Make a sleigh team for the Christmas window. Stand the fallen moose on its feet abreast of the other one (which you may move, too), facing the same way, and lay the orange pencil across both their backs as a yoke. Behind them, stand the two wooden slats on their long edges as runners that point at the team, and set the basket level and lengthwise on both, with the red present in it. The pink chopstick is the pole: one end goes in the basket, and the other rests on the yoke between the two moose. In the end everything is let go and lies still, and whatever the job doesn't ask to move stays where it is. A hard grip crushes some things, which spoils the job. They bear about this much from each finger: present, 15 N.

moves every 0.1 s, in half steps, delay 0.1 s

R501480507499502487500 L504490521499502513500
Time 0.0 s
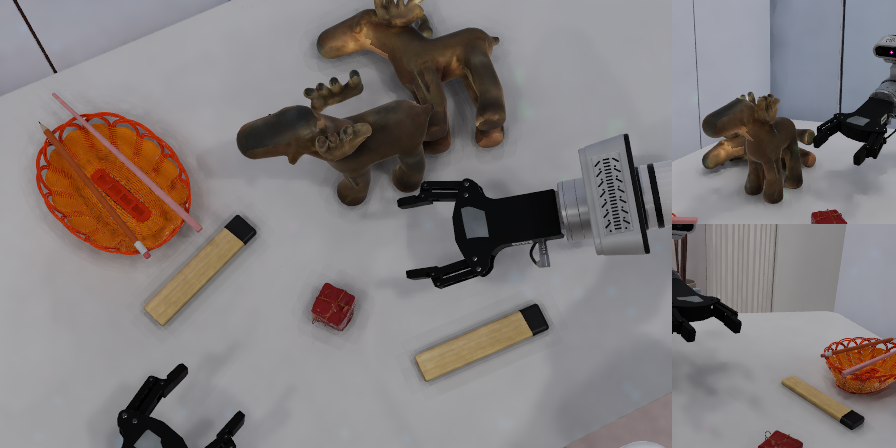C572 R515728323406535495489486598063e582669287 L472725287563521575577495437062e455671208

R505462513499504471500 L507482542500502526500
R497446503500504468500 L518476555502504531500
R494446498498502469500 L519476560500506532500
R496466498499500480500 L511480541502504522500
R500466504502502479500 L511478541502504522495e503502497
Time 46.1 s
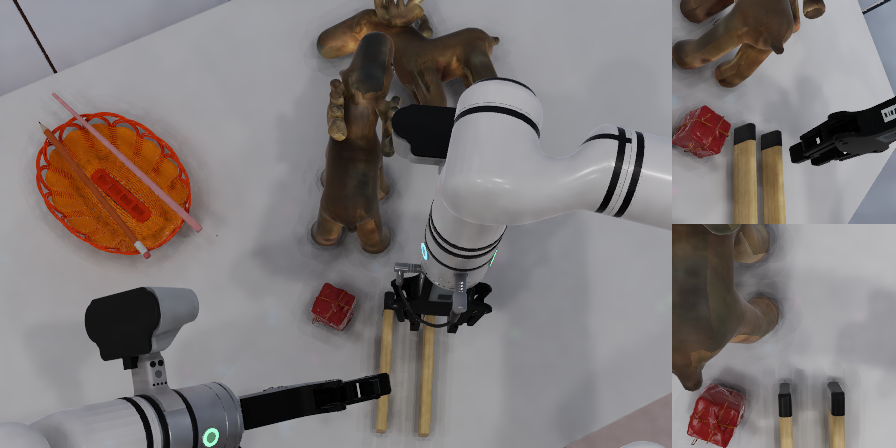C572 R523733307496599488600504495029e578654303 L505714288569567526571430493053e436657214

R530468564517498507500 L495464528505510526500
R520480541509500504500 L497476518504506517500
R519486543509500504514e526500500 L498478516505506515505
R521482554512496507514e533500498 L496474520501508520505
R532482565515498506508 L501462529503510523500
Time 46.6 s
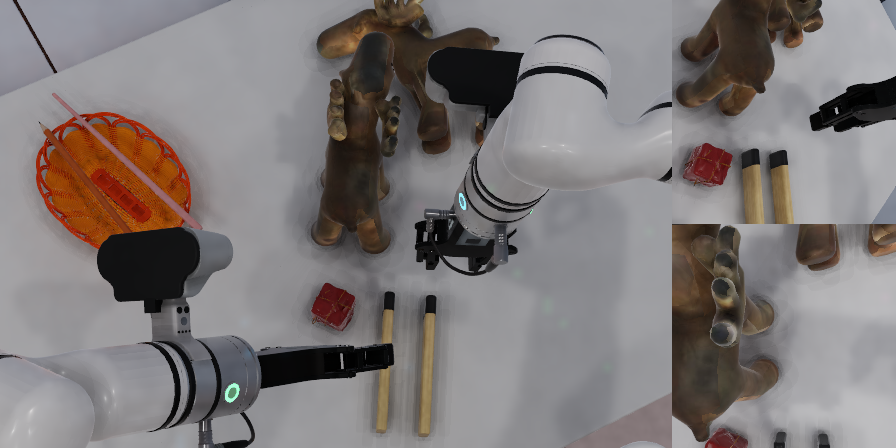C572 R528727321490600500599510499041e587652306 L504707293558578523581443488061e433648226

R520488541509500504500 L501476520503506514500
R519490544509500504505 L499480517503508514500
R520490558512498507505 L496480520501508520500
R529488570515498506500 L502472527502510522500
R521494543509500504500 L502482516501506513500
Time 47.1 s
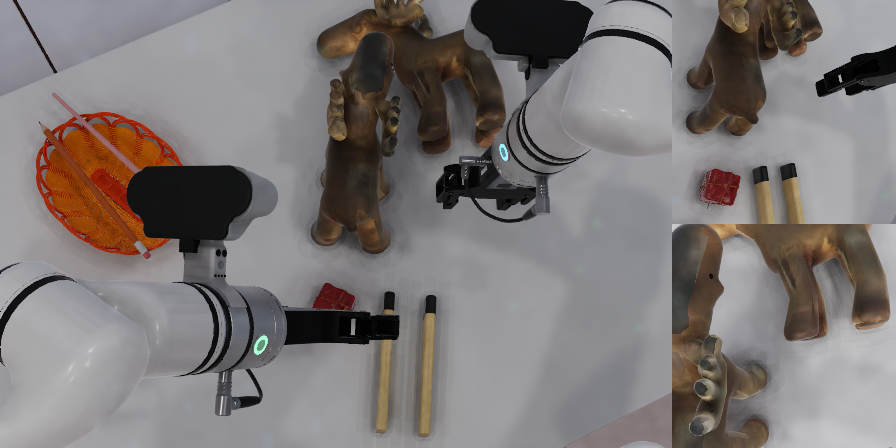C572 R533724333486598509599514503046e594650306 L504702297548586520588455482061e435640237

R519496544509500504500 L504486517501506513500e521482533
R520498558513496505500 L501492518499508519500
R527498572517500507500e529506486 L512486522502512520500
R520500545509502504500e518510488 L508490512501508513500
R516506535507500503500 L506494511501506509500
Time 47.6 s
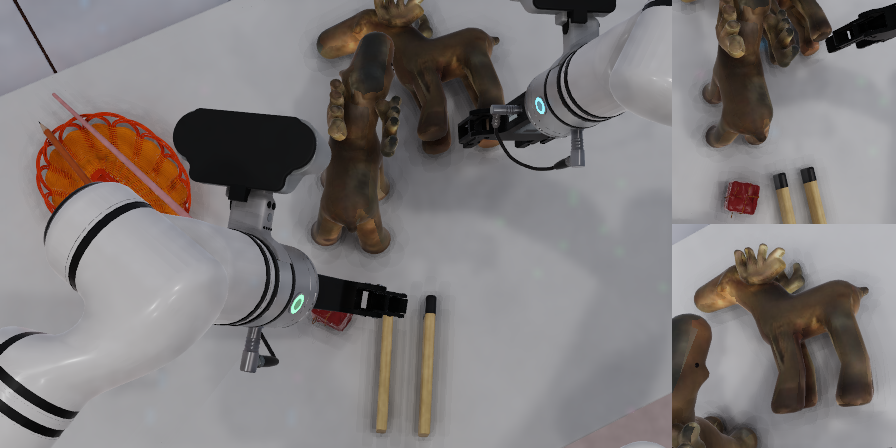C572 R538723347481596520598518507046e600650304 L504699301535592517592469476061e441633247

R508508538510496506500 L504500510500504511500
R514508540511500505500 L509500510500506511500
R513506536509500504500 L508500508499504508500
R509504530507500503500 L504500506500504506500
R508504516 L503500503
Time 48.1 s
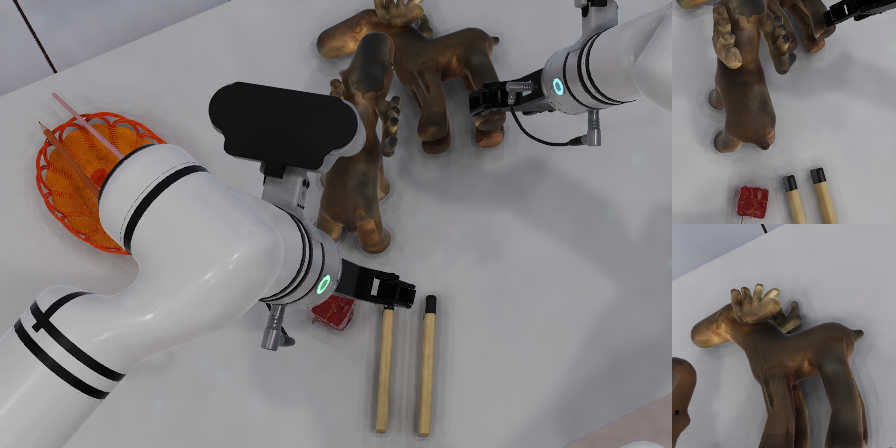C572 R540725356477593528597521511046e604651302 L505699303528595515593477473061e446629252

R504504512504500502500 L503500503
R503504514
R504506512504500502500
R502504512
R501506509503500503500
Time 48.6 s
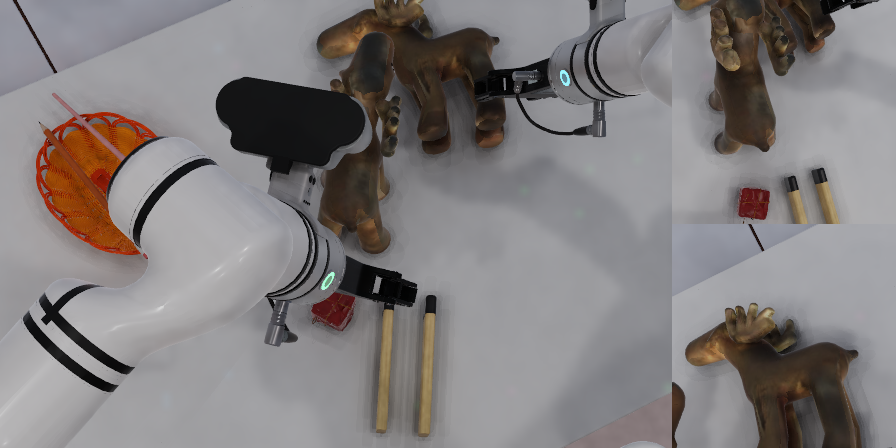C572 R541725361476592532597521512046e605651302 L505699304528595515593477472061e447629253

R501506509503500503500
R501506507
R500504504
hold
hold
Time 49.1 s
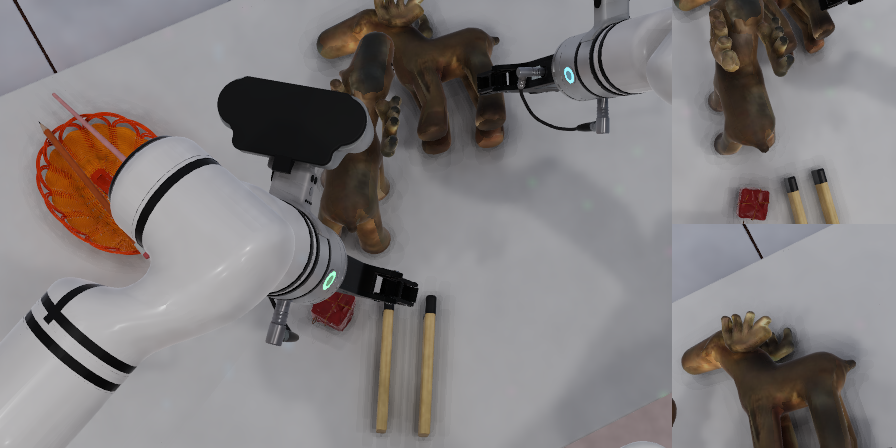C572 R542726363475591533597522513046e605652301 L505699304528595515593477472061e447629253

R496500498
R496500498
hold
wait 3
R495516507
R490534513
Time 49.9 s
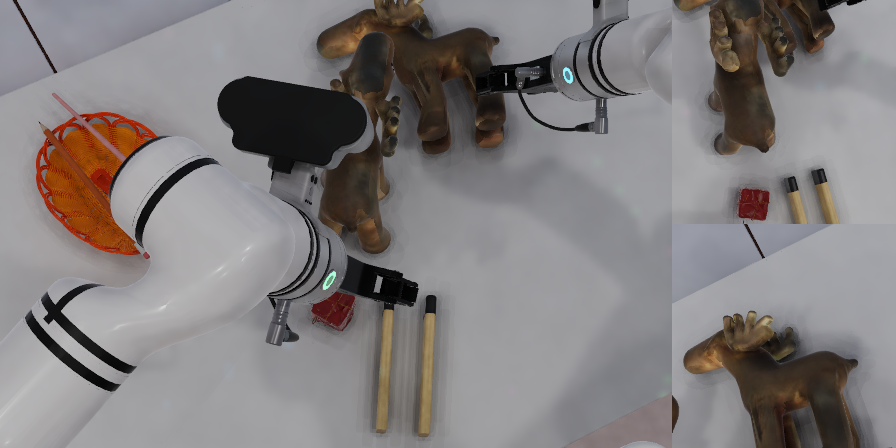C572 R542727363475591533597522513046e604652301 L505699304528595515593477472061e447629253

R486546514
R483550515
R485536509
R490522504
R495510502502498501460
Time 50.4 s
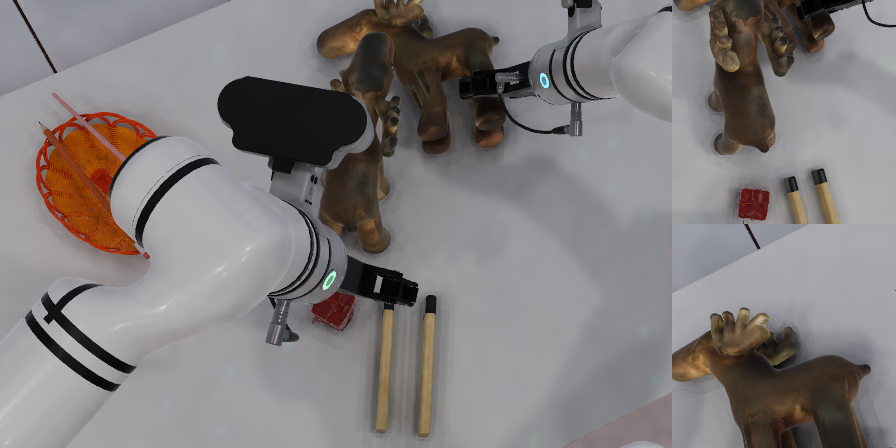C572 R539737366474591533597523512046e599655301 L505699304528595515593477472061e447629253

R498504499502498501460
R503502499501500498468
R503502499501500498473
R502502496501498498474
R502502496500500500474
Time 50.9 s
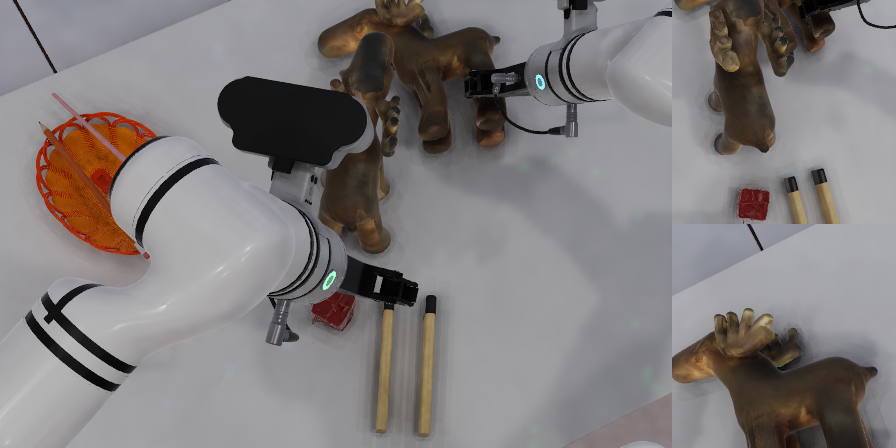C572 R538737367474590534596523513027e599655301 L505699304528595515593477472061e447629253

R503480499
R504456500
R510422508506494500490
R515402511509490499490e533480503
R523394512513486501490e539478499
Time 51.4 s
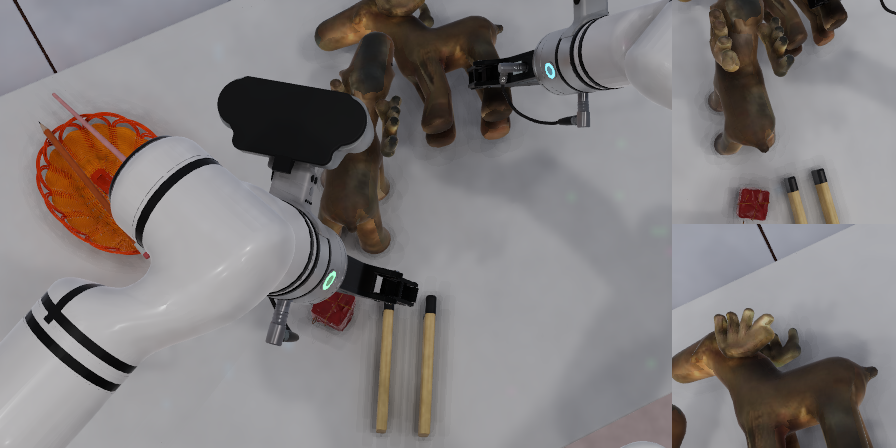C572 R539723366472589535596523518027e604651302 L505699304528595515593477472061e447629253

R528398505513482499490
R530408501516478498490
R527412502518472499490
R526432495516470498490
R524444495518470499490e543484481
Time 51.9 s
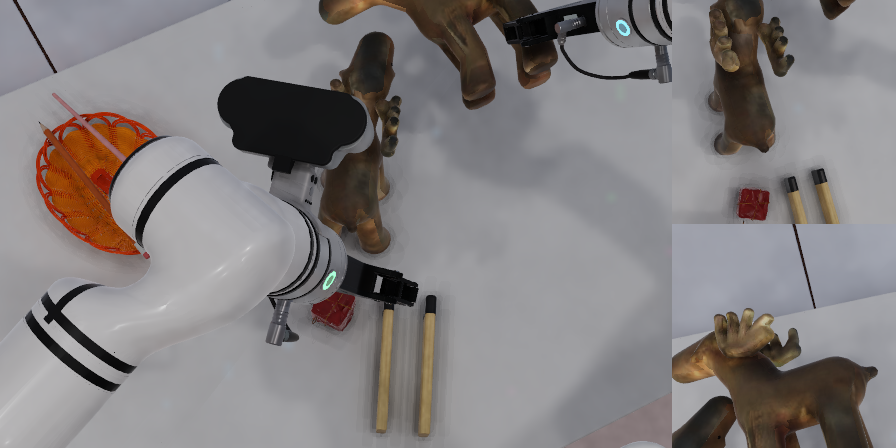C572 R543702366464585539589519541027e614645301 L505699304528595515593477472061e447629253

R517460490515470500490e538494477
R514472486513470499490
R511476485515470500490
R508478486517470501490
R508488482517470501490
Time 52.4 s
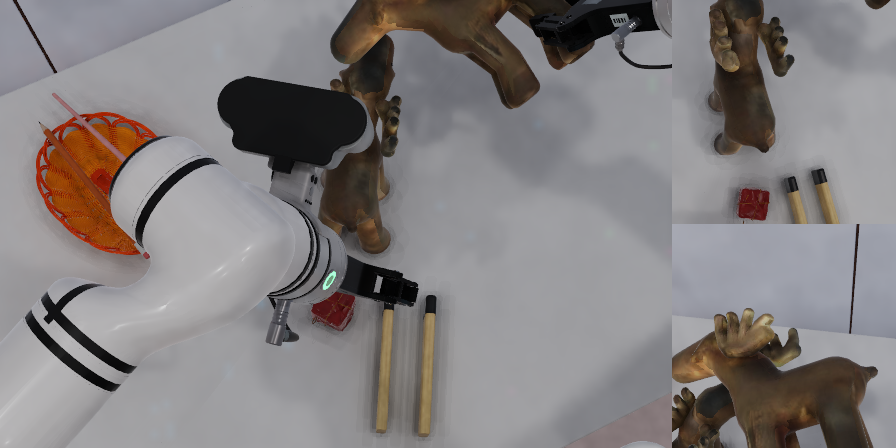C572 R546693362453579539572509569027e623642295 L505699304528595515593477472061e447629253

R504490480517472501490
R500496478516472502490
R498498478516470502490
R498504473516472502490
R494504472518472503490e507526466
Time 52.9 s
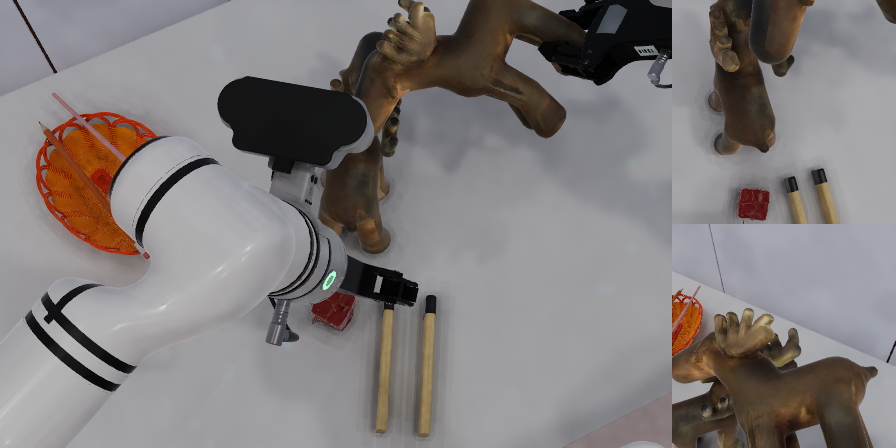C572 R546692356442573536548496588027e629644288 L505699304528595515593477472061e447629253

R490508468518472503490e504532465
R485514463516474504490
R482516460517474505490
R480516459519472506490
R474522453519472506490
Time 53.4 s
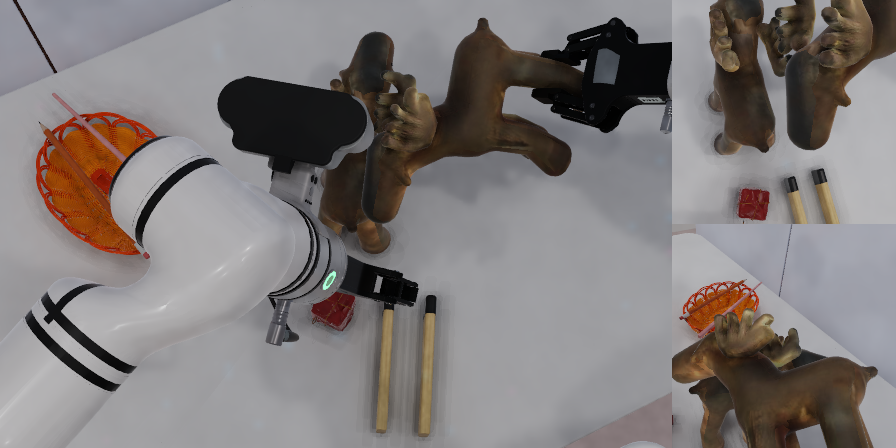C572 R543695348432566531522478595027e630651279 L505699304528595515593477472061e447629253

R471524449518474508490
R464524444516478509490
R463526444516480509490
R470518457512484507490
R469516459508490508490
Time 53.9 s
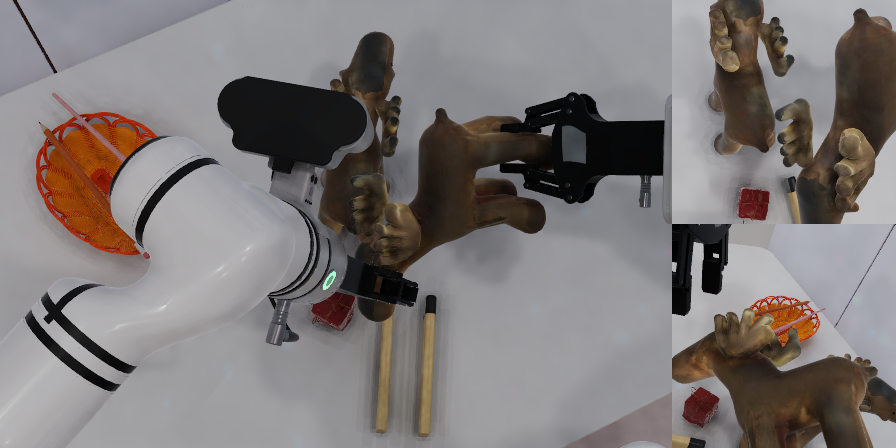C572 R535702334422558525501461592027e628658269 L505699304528595515593477472061e447629253

R463518454510488506490
R457522446508486506490
R475510470505494504490e478522474
R478508476502496505490e480520475
R475510472505496504490
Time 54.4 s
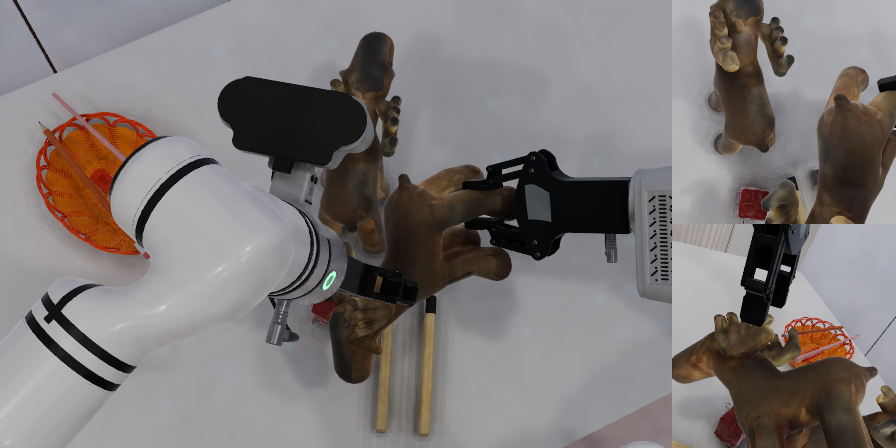C572 R527707324418553521493455589027e623664262 L505699304528595515593477472061e447629253

R475512470503496503490
R481506479503496503490
R485504483503498503490
R491504490
R490502492501500503490
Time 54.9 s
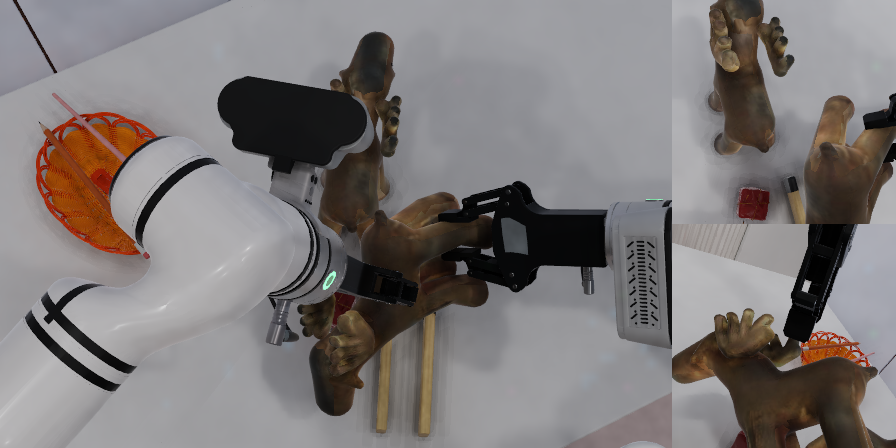C572 R523709318416550519491452587027e620667258 L505699304528595515593477472061e447629253

R490500492
R491502490499498502490
R491502490
R489502489501498503490
R490502492
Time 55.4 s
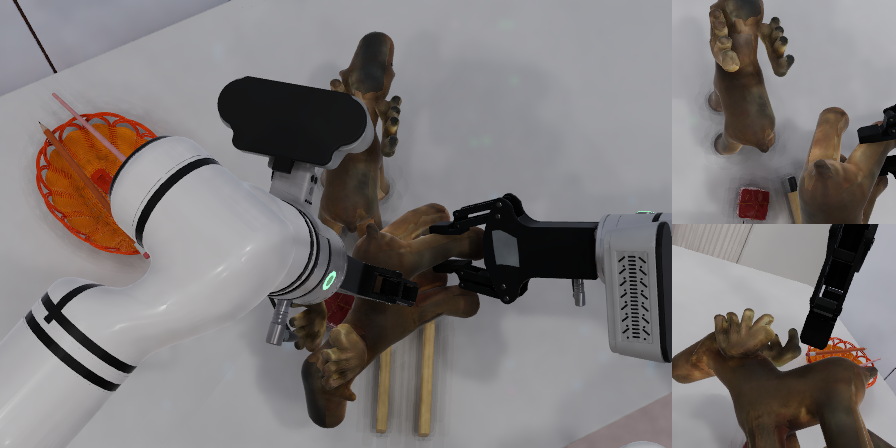C572 R520710315415549518490450586027e619668256 L505699304528595515593477472061e447629253

R497500497
hold
hold
hold
L505518504
L510536508498500499500
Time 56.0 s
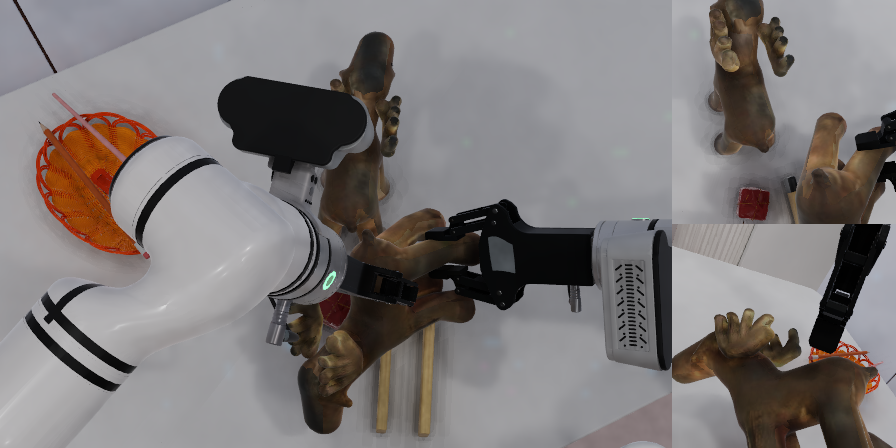C572 R520711315414548518490450586027e619668255 L506700305527595516593478472061e448629253

L513542505
L511538505
L510528502
L508522501
L507520503
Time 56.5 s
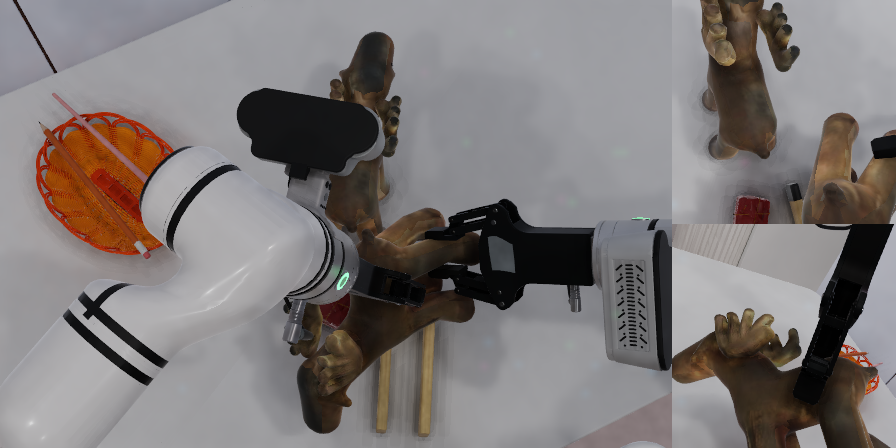C572 R520711315414548518490450586027e619668255 L508708306528595515593477472061e450633253

L504520502
L504516500
L504514500
L502508501
L500508500
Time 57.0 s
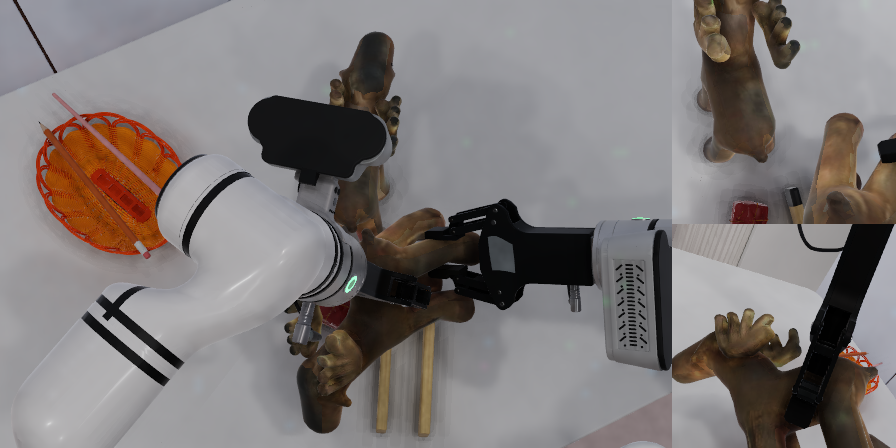C572 R520710315414548518490450586027e619668255 L509712307528595515593477472061e452635254

L502512501
L503512499
L503506499498498499460
L500504500500498500460
L498502499500500500460
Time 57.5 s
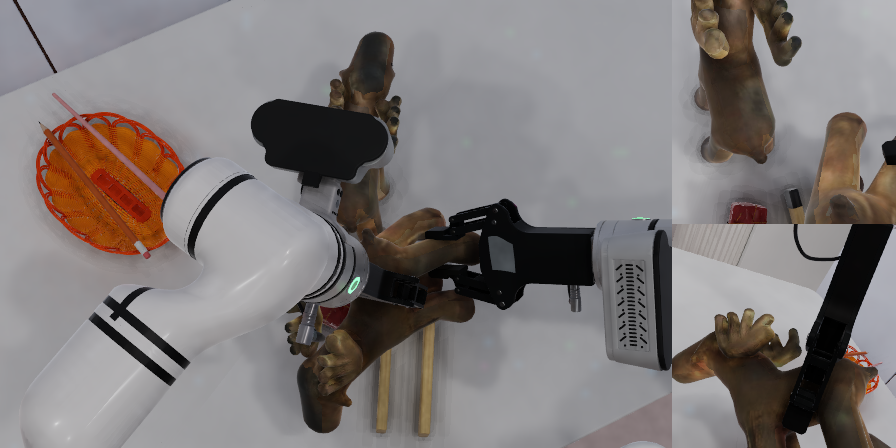C572 R520711315414548518490450586027e619668255 L510714307528595515593477473045e453636254

L498502499500500500460
L498502499500500500460
L498502499500500500460
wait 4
R497500501500498500520
R497500501500498500520
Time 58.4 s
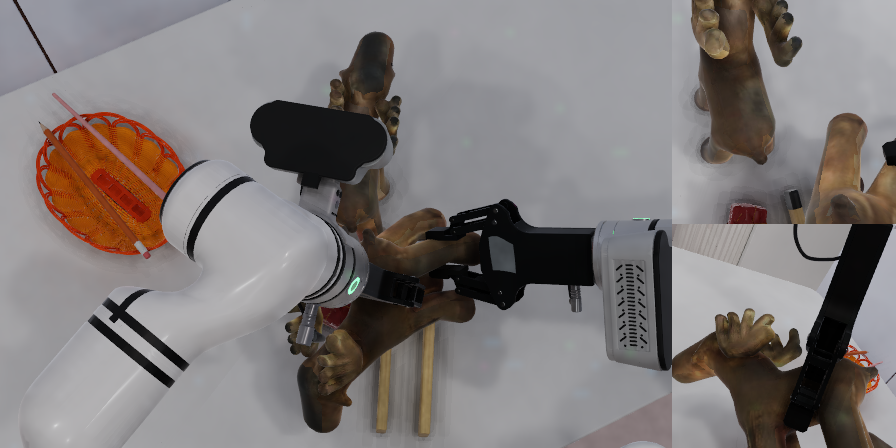C572 R520711315414548518490451586028e619668255 L510714307528595515593476472045e453636253

R500500500502500501516
R504506500 L502496501
R502504501
hold
hold
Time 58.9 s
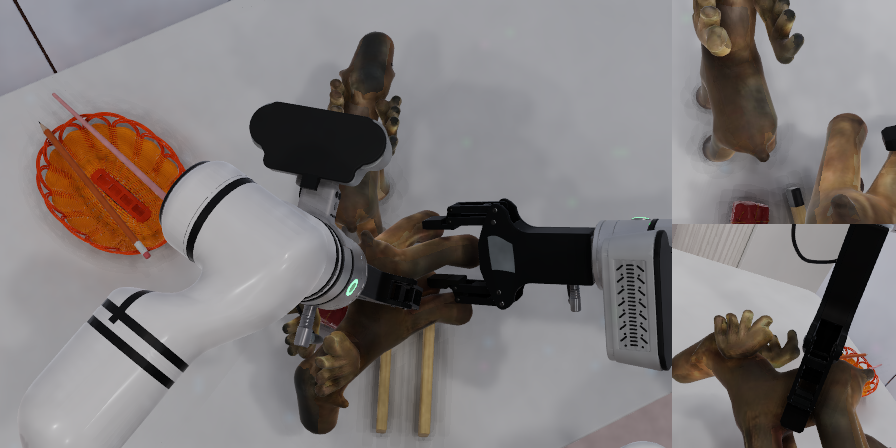C572 R520710315414548518490450586045e620667254 L509714307528595515593477472045e452636253

R521490496
R541478491
R559476488
R566476486
R562480486
R562494486 L501496503504510502490
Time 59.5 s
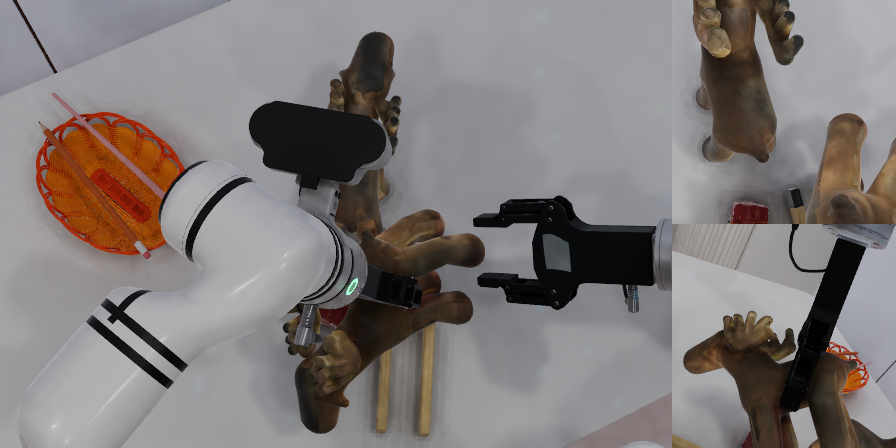C572 R531704313414547519491449586045e625663251 L509714307528595515593477472045e452636253

R569506490 L502490505507518505490
R568512493 L502488505508518506490
R555512492497500497500 L502486505510526506490
R548510494 L499484508514532508490
R528506496e500500494 L499480508514532508490
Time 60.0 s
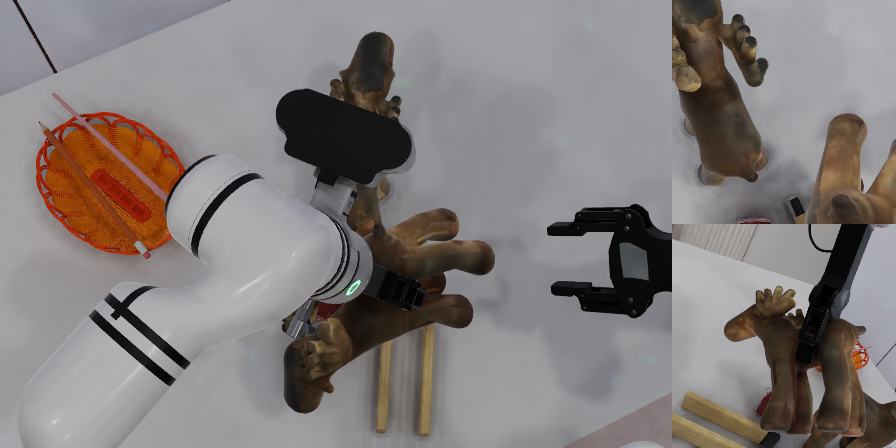C572 R547706311414549518490450586045e630658246 L510711308527595517587483454045e452634254

R510502497e495504496 L498482510514534508490
R497500497 L500482511514534508490
L503480510514532508490
L503480510513534510490
L502482512515534511490
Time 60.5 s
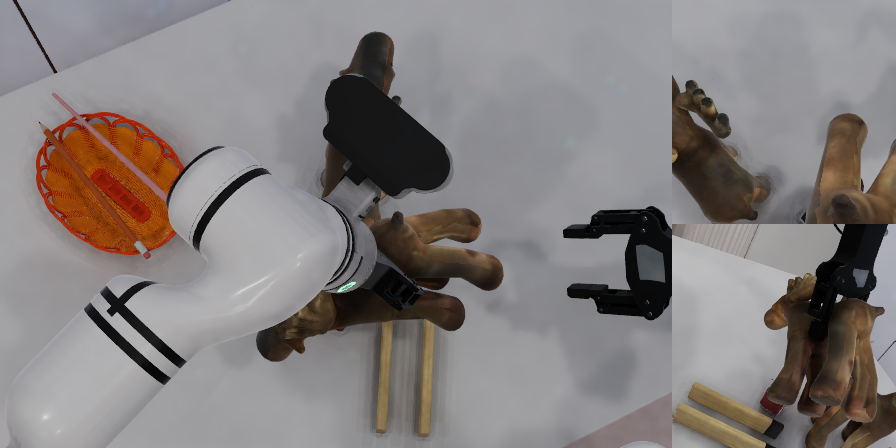C572 R549706311415549518489450586045e630658246 L511705310526594521566498425044e452630255

L502482512514532508490
L503482514514534508490
L505482515514532508490
L507482516514532508490e507498505
L507484516515534511490e507498503
